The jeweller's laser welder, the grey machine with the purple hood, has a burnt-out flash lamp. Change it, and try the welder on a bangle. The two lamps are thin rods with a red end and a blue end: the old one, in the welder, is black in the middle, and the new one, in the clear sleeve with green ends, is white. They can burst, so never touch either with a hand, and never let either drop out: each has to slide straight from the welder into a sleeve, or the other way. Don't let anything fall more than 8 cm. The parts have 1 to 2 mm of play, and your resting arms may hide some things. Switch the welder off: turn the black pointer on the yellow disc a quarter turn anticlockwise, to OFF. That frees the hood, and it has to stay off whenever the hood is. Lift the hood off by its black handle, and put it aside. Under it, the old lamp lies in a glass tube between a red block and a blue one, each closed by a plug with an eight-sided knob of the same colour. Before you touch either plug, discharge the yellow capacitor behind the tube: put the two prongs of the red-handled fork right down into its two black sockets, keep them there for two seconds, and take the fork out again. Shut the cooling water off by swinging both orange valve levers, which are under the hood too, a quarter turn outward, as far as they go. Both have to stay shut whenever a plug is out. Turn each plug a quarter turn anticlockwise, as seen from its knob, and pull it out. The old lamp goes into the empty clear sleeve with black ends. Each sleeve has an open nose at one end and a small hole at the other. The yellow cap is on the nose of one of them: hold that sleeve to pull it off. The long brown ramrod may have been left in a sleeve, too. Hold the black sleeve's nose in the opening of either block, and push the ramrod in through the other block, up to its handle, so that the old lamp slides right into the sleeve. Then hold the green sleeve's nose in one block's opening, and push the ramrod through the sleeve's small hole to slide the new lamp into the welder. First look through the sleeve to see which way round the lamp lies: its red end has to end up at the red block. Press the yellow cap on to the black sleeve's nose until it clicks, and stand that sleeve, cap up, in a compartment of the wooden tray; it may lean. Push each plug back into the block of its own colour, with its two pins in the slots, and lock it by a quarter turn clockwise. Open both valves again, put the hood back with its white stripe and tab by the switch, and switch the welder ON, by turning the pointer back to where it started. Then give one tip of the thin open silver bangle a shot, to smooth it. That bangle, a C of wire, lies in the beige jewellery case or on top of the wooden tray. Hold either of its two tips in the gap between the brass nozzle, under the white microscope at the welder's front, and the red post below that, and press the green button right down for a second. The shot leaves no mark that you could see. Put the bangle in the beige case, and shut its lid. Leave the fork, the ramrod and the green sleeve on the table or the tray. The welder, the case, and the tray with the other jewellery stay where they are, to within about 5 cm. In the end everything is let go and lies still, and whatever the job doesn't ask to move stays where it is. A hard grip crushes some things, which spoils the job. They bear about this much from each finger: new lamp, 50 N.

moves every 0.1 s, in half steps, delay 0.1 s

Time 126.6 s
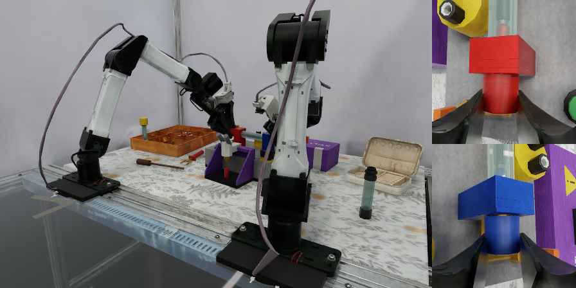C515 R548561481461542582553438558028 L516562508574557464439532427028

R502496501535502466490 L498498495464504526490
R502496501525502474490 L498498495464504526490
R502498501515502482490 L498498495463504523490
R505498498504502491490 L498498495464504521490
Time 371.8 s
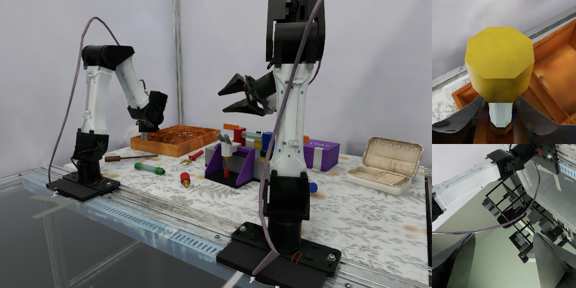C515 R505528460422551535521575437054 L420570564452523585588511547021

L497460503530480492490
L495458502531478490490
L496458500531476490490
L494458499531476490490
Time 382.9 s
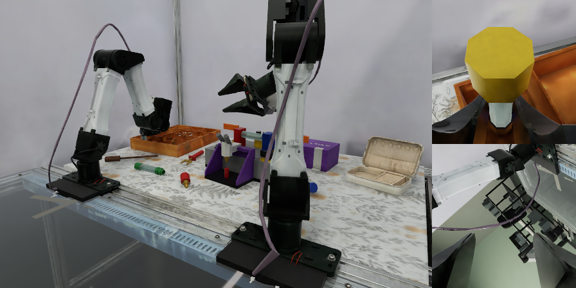C515 R505528460422551535521575437054 L419571563439511578579500562021

R520514496508492488500 L500502500500500500540
R541528492514482478500 L500502500500498500540
R559542485521474468500 L510498487500498500540
R570550481523470458500 L521496472498498499513
R571560469523466453500 L527492460497498501509
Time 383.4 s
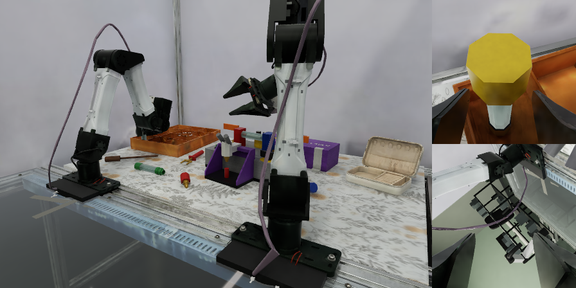C515 R511531460423554534530577444054 L420570563439511578579499562060

R571562460522462451500 L531488450497498501506
R573566460522460451500 L527472444
R575568461522460451500 L521466439499492502500
R575566466522460451500 L509446442496492505500
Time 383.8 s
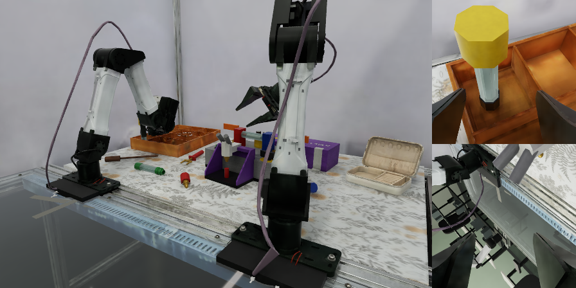C515 R520539456430565530552575458054 L427569558441512580581498559065

R575564470524460452500 L498428451493494506500
R577564471522460451500 L489430460491496509500
R577566471522460451500 L488440468491500509500
R578568467520460452500 L491466467487504514500
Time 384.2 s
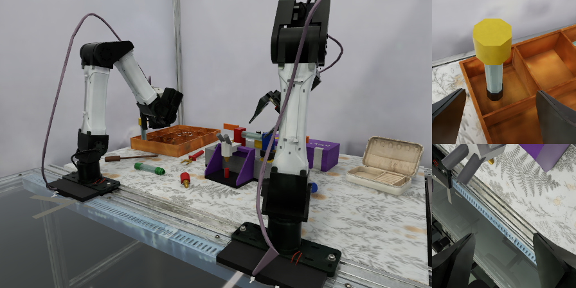C515 R530546454440575529572566478054 L429560552442513580581498559065

R578570467520460452500 L491484467482506516500
R581564471523462449500 L490490465479510517500
R583560476526462448500 L491492461477512518500
R584554479528462447500 L494494449470522524500
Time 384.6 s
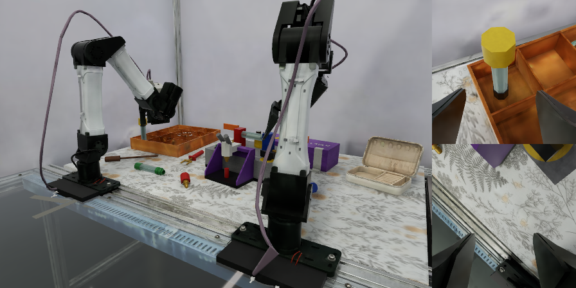C515 R540556449449582525584553495054 L429556550444514581582502557065

R586546484531460446500 L496500437463528529500
R587544487533460447500 L497506428458534534500
R588544489533462447500 L497508428457536537500
R590544490531462446500 L498514431456538539500
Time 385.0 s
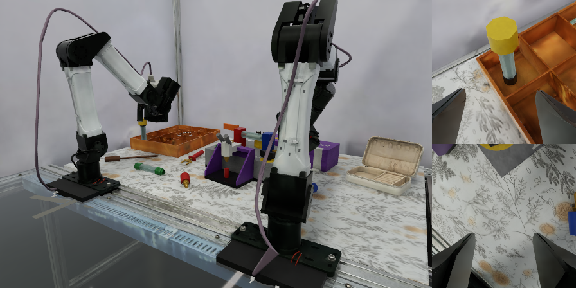C515 R549564445461588528592536515054 L431553542453519586588514545065

R591542493532462444500 L498518431453538540500
R587542491528464447500 L498522431454540543500
R582542489524464452500 L498522431454540543500
R562524495517474462500 L498524431457540542496
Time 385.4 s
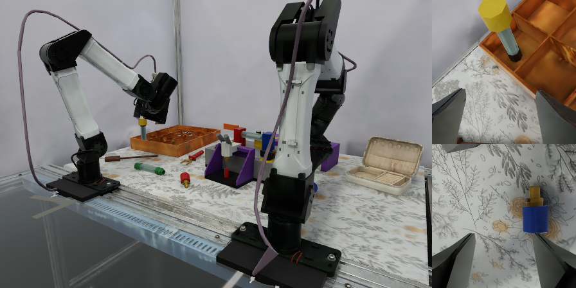C515 R559573442473590534593516533054 L433553534467528590592532524065

R543508502513482471500 L498524431457540542500
R527496508509488480500 L500524432459542543500
R520492505507494485500 L499522434461542542500
R515492500503496488500 L501516435462542540500
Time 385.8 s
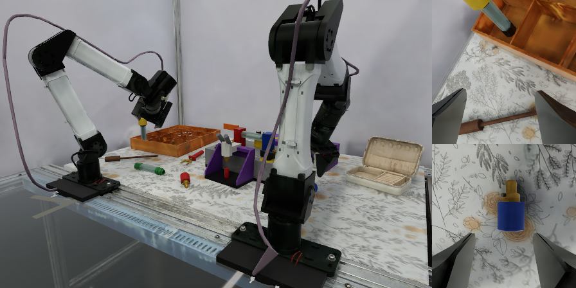C515 R564576441478590537591505541054 L435554526480539590588547500064

R513494499502498490500 L502514437465542539500
R512494499502498490500 L504512438465544539500
R512494499502500490500 L508506440468544536500
R512494499502500490500 L509502442469546534500
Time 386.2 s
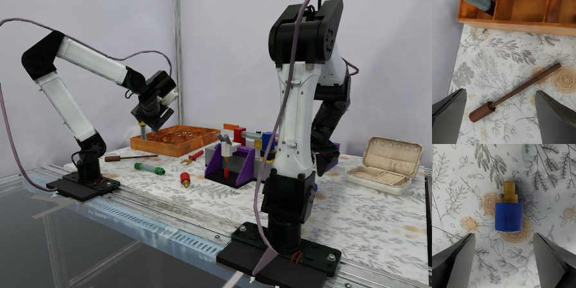C515 R564576442478590537590504543054 L437557517491550586577558474064

R512494497501500492500 L509500442470546532500
R511494496501500492500 L509502442472546533500
R511494496501500492500 L509504442472546533500
R511494496501500492500 L509504442472546533495
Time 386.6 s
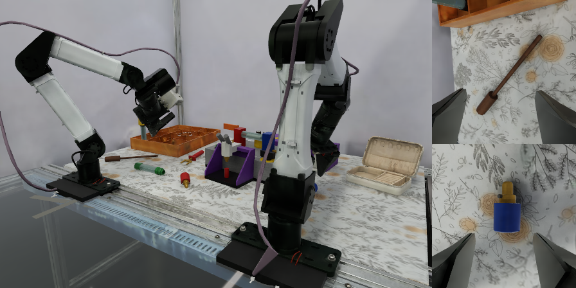C515 R564576442479590538590504543054 L440557510502561579561562451064

R511494496501500492500 L508504444472546533505
R511494496501500492500 L510504445473548531500
R511494496501500492500 L510504443473550530500
R511494496501500492500 L510508443473550530500
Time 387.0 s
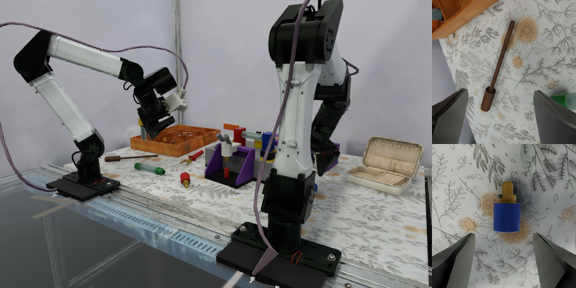C515 R564576442479590538590503543054 L443558503510571570540562432061

R509494495501500492500 L510506443474550528500
R506496496501500494500 L512506444474550528506
R503500497 L514508445474552528500
L514510445474552528500
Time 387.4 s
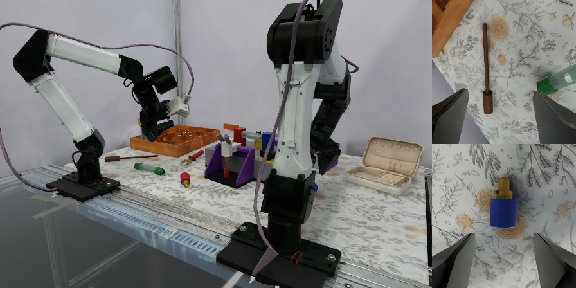C515 R565575441481590539590500543054 L447559496518579558517556419060

L514512445475554526500
L514512445475554526506
L517510444476556524500
L517510444476556524500
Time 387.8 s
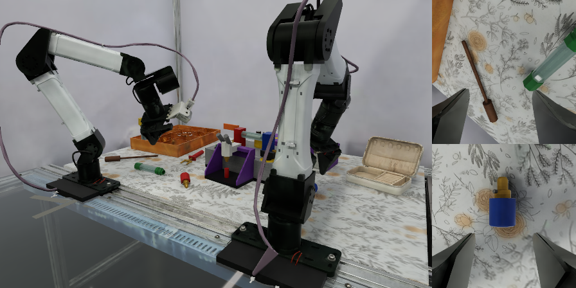C515 R566575441482591538590500543054 L450561489523586545492548412058

L518510445475556522500
L518512445475556522500
L518512445474556519500
L519512443474558519500
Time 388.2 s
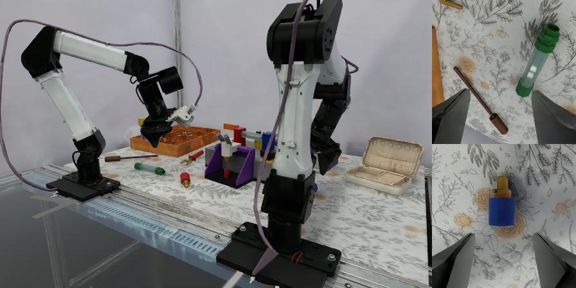C515 R566575441482591538590500543054 L455563483525592530467537413057

L519512443473558516500
L522512442473558516500
L522514442472558514500
L525514441472560514500
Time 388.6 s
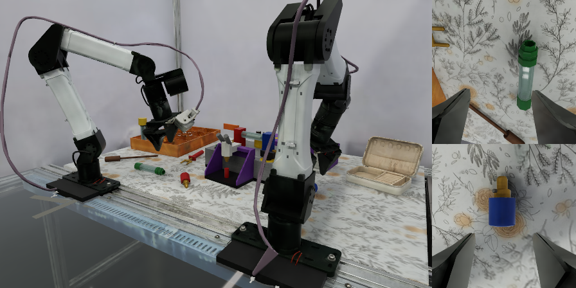C515 R566575441482591538590500543054 L459565477525596514444526421057

L525514441471560511500
L527512440469560510500
L526512437467560509500
L529512436466560507500
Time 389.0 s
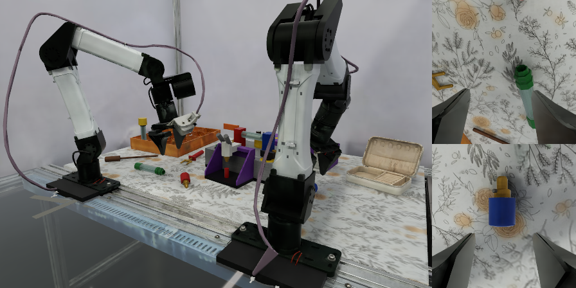C515 R566575441482591538590500543054 L465568472523597497425516436057

L527514435464558506500
L513508447472544505500
L511506452472540505500
L509504456474536504500
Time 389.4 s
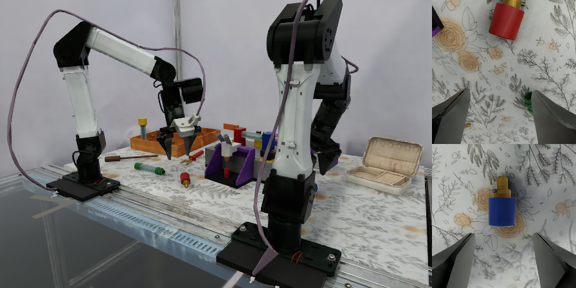C515 R566575441482591538590500543054 L471571467520596481412509453057

L512504459474534504500
L506506463478528505500
L500504467480524506500
L496504470480522506500
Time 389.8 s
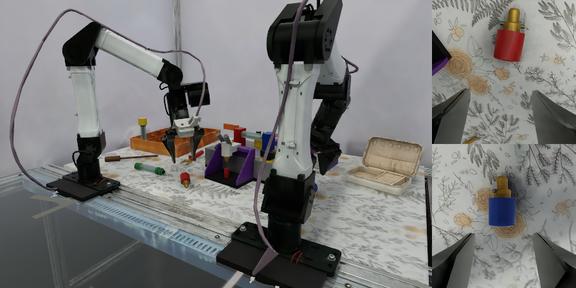C515 R566575441482591538590500543054 L475573464517594472406507465057

L495504472481522507500
L493506473481520507500
L492506474482520510500
L489504475482516510500
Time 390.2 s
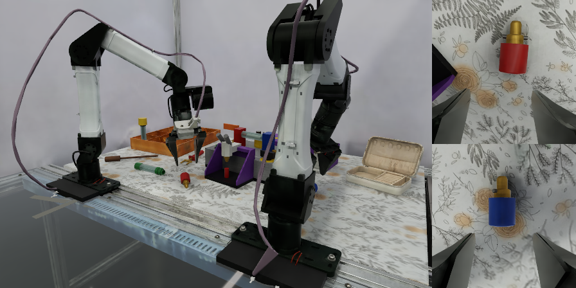C515 R566575441482591538590500543054 L477575462515593467404506474057

L486500478485510509500
L480496480487506509500
L479492484488504508500
L479492484488502508500
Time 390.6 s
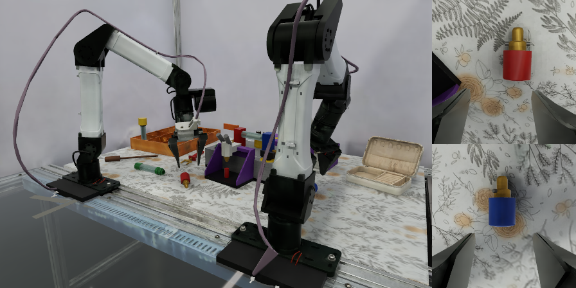C515 R566575441482591538590500543054 L479576461513593465403506479057

L477492483487502509500
L477492483489500510500
L476492485489500510500
L478492486489500510500
L478492486489500510500
L478492486489500510500
L478492486489500510500
L478492486489500510500
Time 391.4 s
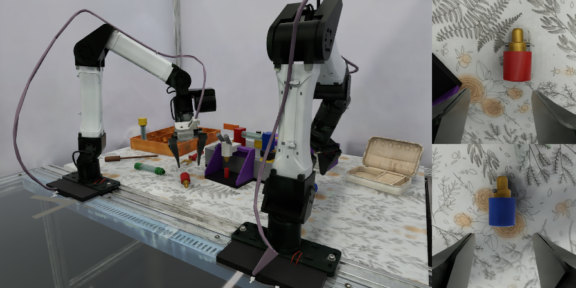C515 R566575441482591538590500543054 L479576461513592464402506479057

L480494486490500508500
L481498489492500507500
L485500493495500506500
L489500495
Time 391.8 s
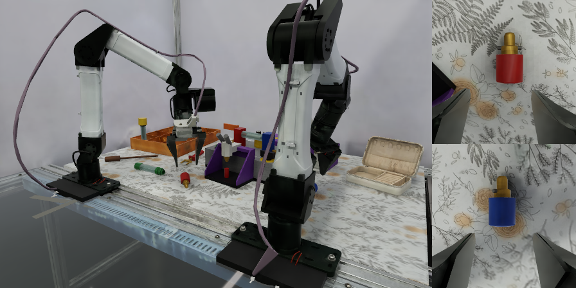C515 R566575441482591538590500543054 L477575460511591460402503479057

L490502498
L492502499
L494502499
L494502499
L494502499
L494502499
L494502499
L495502498
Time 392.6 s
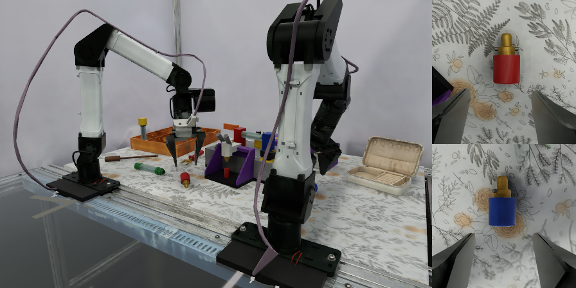C515 R566575441482591538590500543054 L477575460510591460402502479057

L495500498
hold
hold
hold
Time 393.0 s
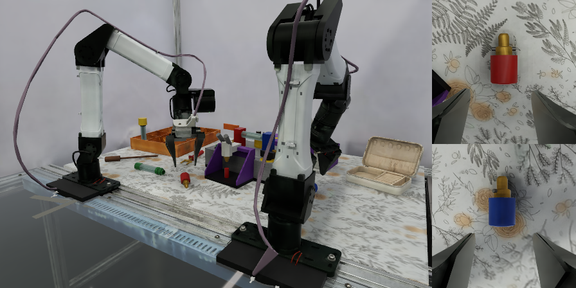C515 R566575441482591538590500543054 L476575459509591459402501479057

L496502498
hold
hold
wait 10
L503498499
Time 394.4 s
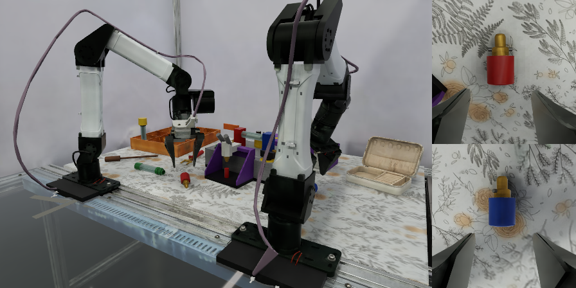C515 R566575441482591538590500543054 L475575459509591459402500479057

R500520500500502500509 L502518501501498498514
R500536500500504500509 L501532503501496498505
R500538500500504500506 L501534503
R503536503 L505534502
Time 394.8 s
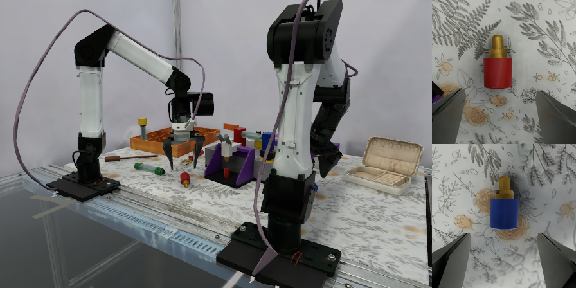C515 R565578440482591538590501543062 L475578459509591459402500479065

R507528510 L512530503
R508526510 L509534504
R507520510 L505528502
R507516508 L505526502
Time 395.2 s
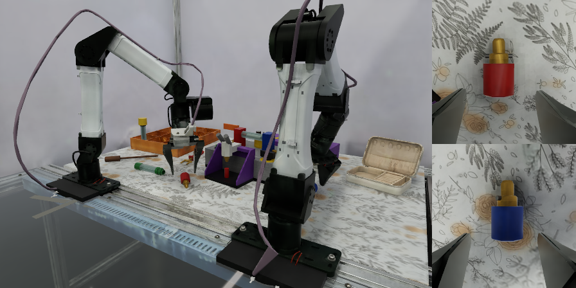C515 R565583440482591537591501542063 L475581459511591460402502479065

R506514507 L504524502
R506516505 L504526502
R503520503 L500530500
R505520504 L500530500
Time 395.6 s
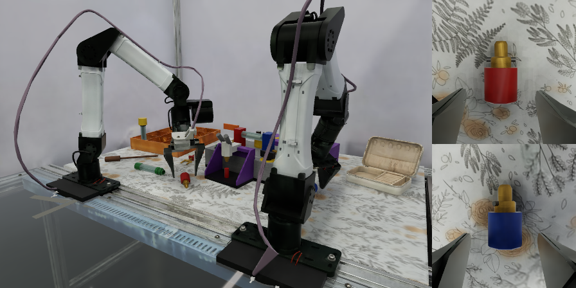C515 R565585441482591538591500542063 L476584460511591460402503479065

R505512504 L502524501
R505506504 L502518501
R504500506 L502512501
R503500503 L500510500
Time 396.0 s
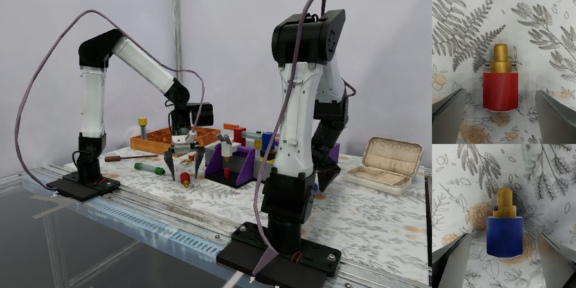C515 R565587441482591538591500542063 L476586460511591460402503479065

L498510499
L498510499
L498510499
L498510499
L498506499
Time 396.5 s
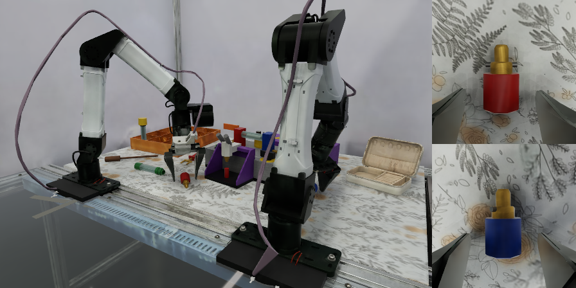C515 R566587441482591539591500542063 L476587460511591460402502478065

hold
hold
hold
R500500500500500500460 L500500500500500500460
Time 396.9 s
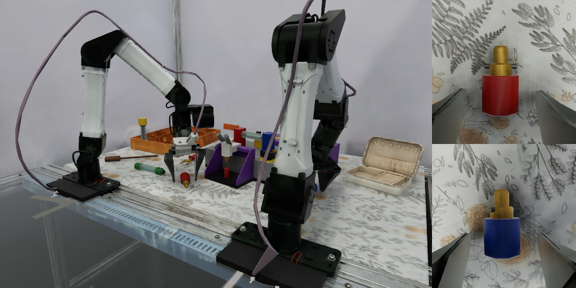C515 R566587441483591539591500541063 L476587460510591460403501477065

R500500500500500500460 L500500500500500500460
R500500500500498500460 L500500500500500500460
R500500500500498500473 L500500500500500500472
R500500500500498500473 L500500500500500500473
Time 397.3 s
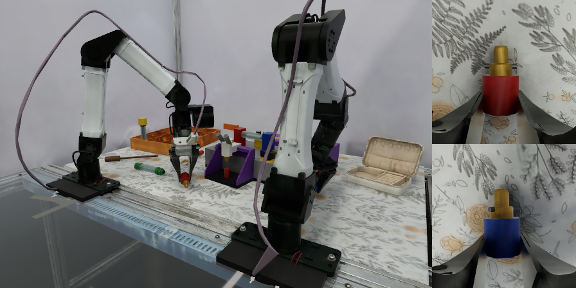C515 R566587441483591539591500541028 L476587460510591460403501477028

R500500500500498500473 L500500500500500500473
L500500500500500500473
R499470502 L499470502
R499442502 L499440502
R499426508505496498490 L498418510497496497490
R502416516511494494490 L501402518495492491490
